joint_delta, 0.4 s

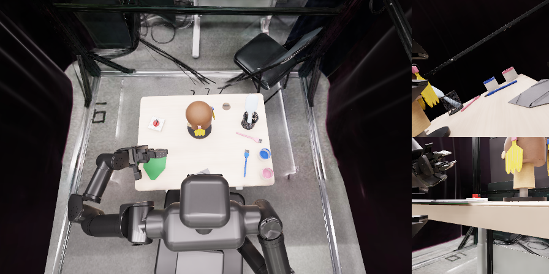R joints 62 -13 23 -110 -73 1 40, 128 -27 -2, 82 57 -1, -1 -1 -100, 25. L joints 1 63 -14 -101 -94 -49 59, 339 194 150, 6 -100 -1, 50 4 -87, 25. Camera 25 1 1270, 33 -2 -94, -4 -100 1

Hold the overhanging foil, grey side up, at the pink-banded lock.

R463477544504478461476475 L500500500500500500500499
